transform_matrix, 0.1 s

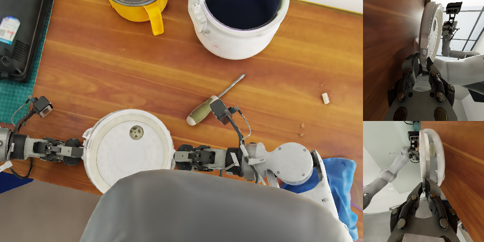R 266 49 104, -10 94 -31, 4 -31 -95, 5. L 230 275 53, 14 -97 -20, 3 -20 98, 15. Camera 177 20 1048, 17 4 -98, 22 -98 0
right matrix: 0.994 0.039 -0.104 0.266 0.111 -0.308 0.945 0.049 0.005 -0.950 -0.311 0.104; gripper: 0.005
left matrix: 0.989 0.031 0.145 0.230 0.148 -0.200 -0.969 0.275 -0.001 0.979 -0.202 0.053; gripper: 0.015

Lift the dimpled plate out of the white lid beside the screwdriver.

right matrix: 0.994 0.042 -0.105 0.265 0.113 -0.305 0.945 0.050 0.007 -0.951 -0.308 0.106; gripper: 0.000
left matrix: 0.989 0.031 0.145 0.230 0.148 -0.200 -0.968 0.275 0.000 0.979 -0.203 0.053; gripper: 0.000
